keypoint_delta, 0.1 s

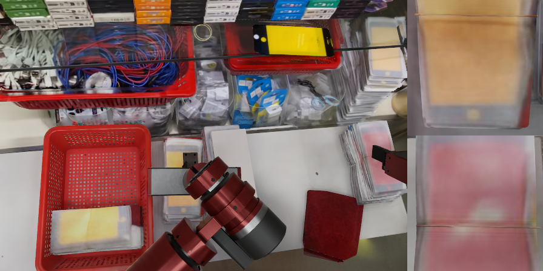R 504 653 196, -6 85 51, 99 0 12, 78. L 53 674 119, -1 99 15, 100 0 4, 78. Camera 781, 12 94 31, 99 -12 0

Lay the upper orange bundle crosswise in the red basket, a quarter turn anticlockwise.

R500500500 L500505499
